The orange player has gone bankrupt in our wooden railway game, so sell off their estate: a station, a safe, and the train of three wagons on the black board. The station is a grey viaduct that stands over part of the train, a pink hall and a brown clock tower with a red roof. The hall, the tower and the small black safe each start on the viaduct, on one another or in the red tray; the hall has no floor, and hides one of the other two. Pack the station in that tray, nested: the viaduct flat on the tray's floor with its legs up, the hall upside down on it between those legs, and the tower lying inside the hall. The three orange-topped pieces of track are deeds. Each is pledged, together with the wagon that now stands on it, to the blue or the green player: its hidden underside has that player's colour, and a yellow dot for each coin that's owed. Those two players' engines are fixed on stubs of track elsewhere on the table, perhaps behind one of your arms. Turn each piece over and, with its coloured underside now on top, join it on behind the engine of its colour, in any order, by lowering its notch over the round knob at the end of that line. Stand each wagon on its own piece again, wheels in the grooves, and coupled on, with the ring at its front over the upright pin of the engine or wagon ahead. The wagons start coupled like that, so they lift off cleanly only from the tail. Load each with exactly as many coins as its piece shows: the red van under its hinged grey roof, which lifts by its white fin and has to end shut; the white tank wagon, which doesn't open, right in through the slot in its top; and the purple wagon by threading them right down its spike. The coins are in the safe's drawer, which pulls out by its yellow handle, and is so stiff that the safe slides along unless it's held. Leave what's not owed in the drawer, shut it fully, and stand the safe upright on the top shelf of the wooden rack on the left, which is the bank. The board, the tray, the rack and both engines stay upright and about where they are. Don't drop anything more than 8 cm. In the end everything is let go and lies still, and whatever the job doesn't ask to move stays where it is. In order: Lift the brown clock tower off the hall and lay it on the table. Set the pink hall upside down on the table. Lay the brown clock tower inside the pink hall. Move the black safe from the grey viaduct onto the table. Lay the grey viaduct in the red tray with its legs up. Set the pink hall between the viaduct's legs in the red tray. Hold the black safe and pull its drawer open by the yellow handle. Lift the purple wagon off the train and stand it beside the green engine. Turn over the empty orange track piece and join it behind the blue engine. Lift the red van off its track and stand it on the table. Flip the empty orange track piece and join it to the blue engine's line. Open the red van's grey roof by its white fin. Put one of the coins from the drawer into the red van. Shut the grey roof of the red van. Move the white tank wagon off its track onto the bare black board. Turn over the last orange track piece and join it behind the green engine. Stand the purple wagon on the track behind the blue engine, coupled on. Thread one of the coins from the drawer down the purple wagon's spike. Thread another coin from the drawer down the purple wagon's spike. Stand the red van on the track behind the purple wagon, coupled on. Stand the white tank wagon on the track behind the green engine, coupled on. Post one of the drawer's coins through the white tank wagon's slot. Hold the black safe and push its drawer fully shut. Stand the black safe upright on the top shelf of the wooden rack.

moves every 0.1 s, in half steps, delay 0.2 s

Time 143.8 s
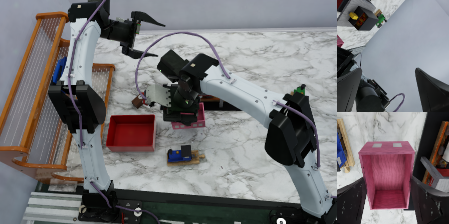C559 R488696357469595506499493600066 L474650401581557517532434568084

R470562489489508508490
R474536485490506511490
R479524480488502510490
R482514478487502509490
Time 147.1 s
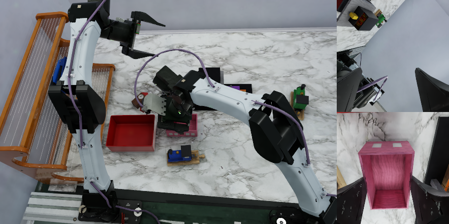C559 R484707358466594507505495600082 L474650401581557517532434568084

hold
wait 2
R508474506504500502500 L496518498516506513500
R512450511507500504500 L493538496531514527500
R518424509507500504500 L485562495542524537493
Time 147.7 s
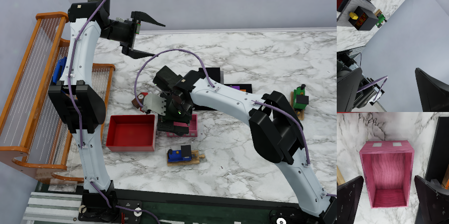C559 R484708358466594506505495600083 L474650401581557517533434567084

R520400510508500506500 L480574490549530545493
R548374520511512505500 L473572487556536548490
R575356529513524505500 L465572485561540553494
R611348538516538508500 L458570486564546555491
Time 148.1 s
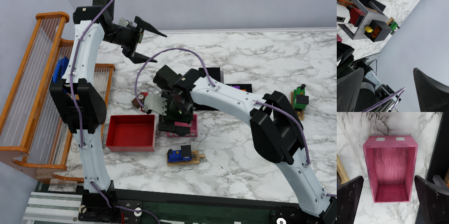C559 R486703357468595505506496600083 L473661400574565516550431552077

R634348550520552514500 L454568488565548557494
R651360542521558517500 L449568490562552558491
R661378527517562515500 L446570491560554559494
R658394510516562517500 L442566491557556560491
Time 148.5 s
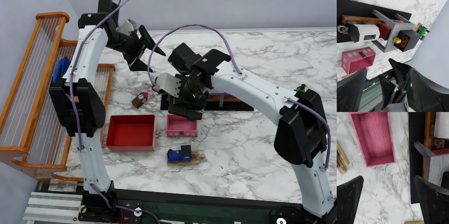C559 R503684363466592518525490596083 L469672397562576518573435522067

R654404501518564518500 L437566491555558559494
R650416486518562518500 L435558492553560560491
R643418482521562520500 L431554494550562561494
R619432482522554518500 L425554494550570565500
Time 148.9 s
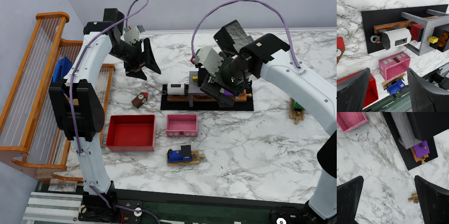C559 R528670363469589534554488583083 L462684394549585519587453488056

R599446481521548515500 L418558490548576569500
R557466493515532510500 L418556490544576569500
R530480504512520508500 L421552496539572564500
R504492511504508504500 L445556508529550548500
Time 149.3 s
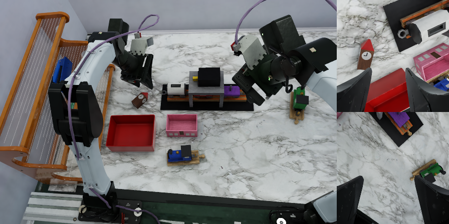C559 R545662358473584547573486567083 L454695390533592520585480452052

R493500510500502504500 L465564516520528532500
R493500510 L480544517514512521500
R495500511 L486526515511506514500
R496494509 L491512509507504508500
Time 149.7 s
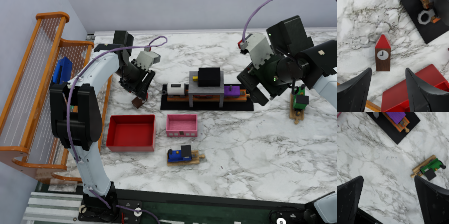C559 R545662358474584547575487565083 L449703390523595523575498434052

R496492507504502504500 L493508501503502504500
R496490507504502504500 L494510495
R496492507504500504500 L494510495
R496490507504500504500 L494510495
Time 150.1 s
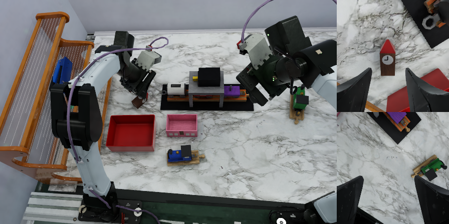C559 R545663358474585547575487565083 L449703392523594526574501433052

R496492507504500504500 L494510495
R496492507504500504500 L494510495
R496490507504500504500 L494510495
R496490507504500504500 L495510493
R496490507504500504500 L495508493
R496490507504500504500 L495502497
R496492507504500504500 L496498500
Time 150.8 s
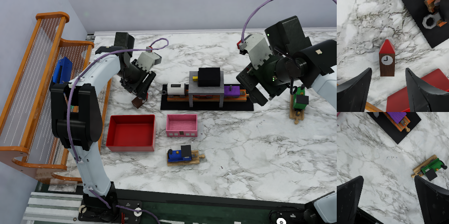C559 R545663358474585547575487565083 L449704391523594525574500433052

R496492507504500504500 L496498500
R498492508 L496498500
R498492508 L496498500
R500492509 L496498500
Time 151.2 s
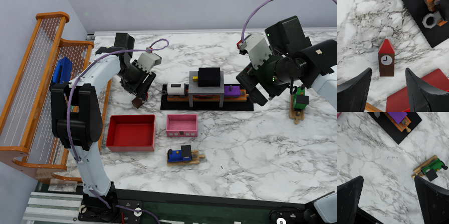C559 R545663358473584546574488566083 L449704391523594525574500433052

R498492508 L496498500
R500492509 L496498500
R498492508 L496498500
R500492509 L496498500
R498492508 L496516503
R500492509 L497530505
R500492509 L498538508500502500500
R500492509 L500532509
